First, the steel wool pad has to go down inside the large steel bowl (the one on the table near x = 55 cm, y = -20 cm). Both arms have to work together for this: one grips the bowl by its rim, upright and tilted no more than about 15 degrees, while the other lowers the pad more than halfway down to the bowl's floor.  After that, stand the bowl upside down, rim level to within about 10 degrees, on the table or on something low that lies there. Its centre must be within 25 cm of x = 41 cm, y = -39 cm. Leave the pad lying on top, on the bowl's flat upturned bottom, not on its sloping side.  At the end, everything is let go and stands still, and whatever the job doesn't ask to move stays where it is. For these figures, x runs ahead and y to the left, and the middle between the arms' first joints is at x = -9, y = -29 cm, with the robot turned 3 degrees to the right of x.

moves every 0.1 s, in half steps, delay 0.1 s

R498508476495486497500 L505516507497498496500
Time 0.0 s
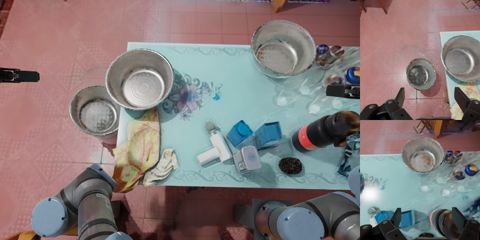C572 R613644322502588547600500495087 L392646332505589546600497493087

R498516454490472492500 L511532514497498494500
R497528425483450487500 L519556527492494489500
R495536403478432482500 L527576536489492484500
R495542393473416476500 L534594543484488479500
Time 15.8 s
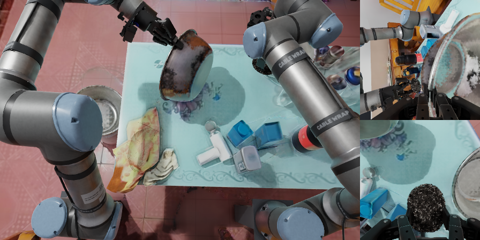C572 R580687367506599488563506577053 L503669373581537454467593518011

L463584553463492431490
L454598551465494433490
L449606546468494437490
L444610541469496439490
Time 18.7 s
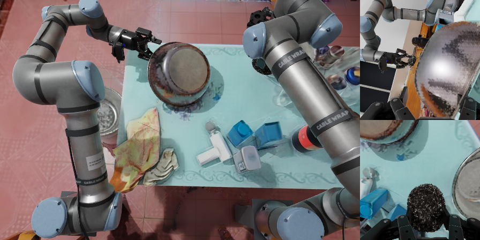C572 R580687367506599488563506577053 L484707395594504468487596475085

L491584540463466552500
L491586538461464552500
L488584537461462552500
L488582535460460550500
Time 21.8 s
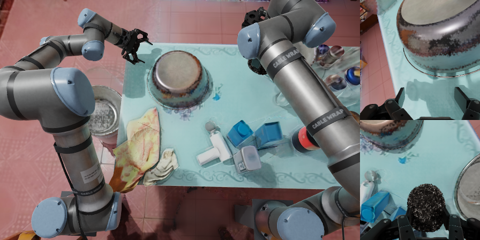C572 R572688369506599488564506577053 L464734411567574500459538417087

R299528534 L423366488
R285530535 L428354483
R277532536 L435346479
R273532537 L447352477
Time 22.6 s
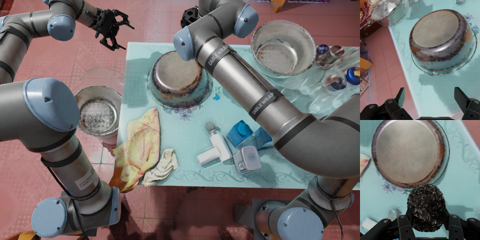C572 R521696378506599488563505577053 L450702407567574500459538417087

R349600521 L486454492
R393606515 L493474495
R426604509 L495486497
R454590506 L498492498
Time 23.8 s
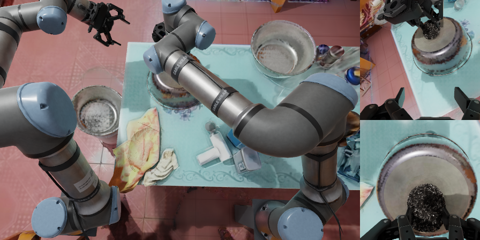C572 R501717381506599488563505577053 L448696406567574500459538417087

hold
hold
R500500500500500498535
R500498500500500498535
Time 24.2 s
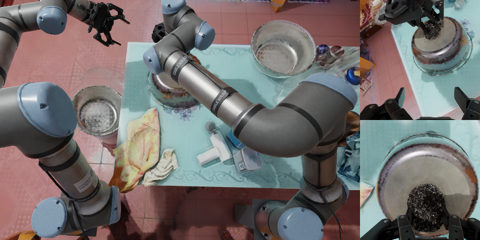C572 R501717381506599488563505577053 L448696407567574501459538417087

R500498500500500498535
R502496500500500500535
R502464500500500500531
R502428502500500500517
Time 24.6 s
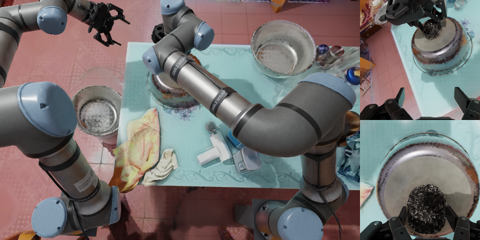C572 R501717380506599488563505577085 L448697407567574500459538417087

R518378499
R532336496
R579326486
R620326478
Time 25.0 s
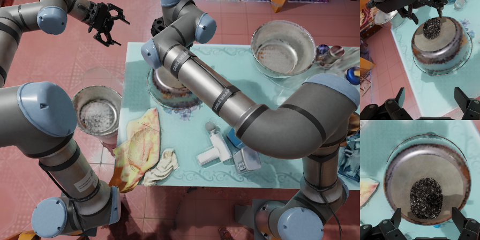C572 R503704380507599487563506577087 L448697407567574500459538417087

R649350471
R667370466
R661398467
R647416469
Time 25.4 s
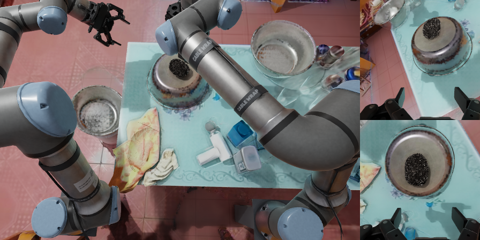C572 R521687377507599488563506577087 L448697406567574500459538417087

R608442476
R570460485
R541476491
R522484496
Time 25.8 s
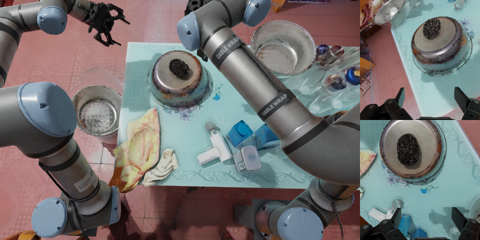C572 R532681374507599488563506577087 L448697406567574500459538417087

R514488497
R508490499
R506492499
R504494501
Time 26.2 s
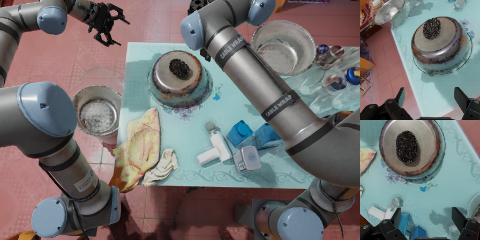C572 R534680374506599488563505577087 L448697406567574500459538417087

hold
hold
hold
hold
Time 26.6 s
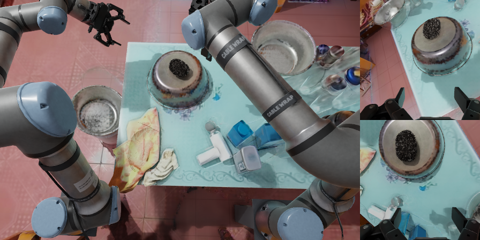C572 R534679374507599488563505577087 L448697406567574500459538417087

hold
hold
hold
hold
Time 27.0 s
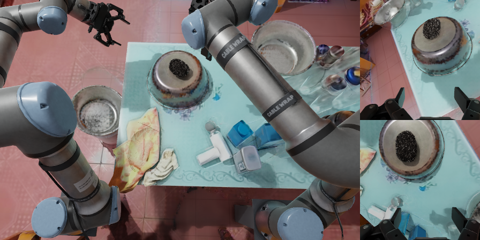C572 R534679374506599488563505577087 L448697406567574500459538417087

hold
hold
hold
hold
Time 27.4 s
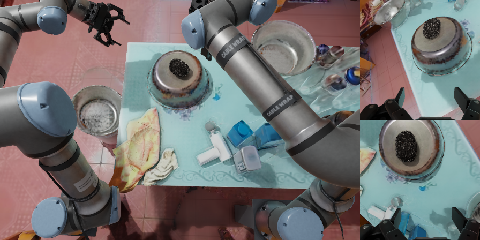C572 R534679374506599488563505577087 L448697406567574500459538417087

hold
hold
hold
hold
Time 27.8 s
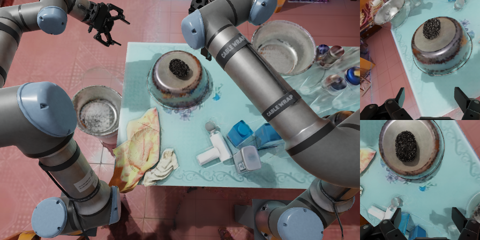C572 R534679374506599488563505577087 L448697406567574500459538417087

done
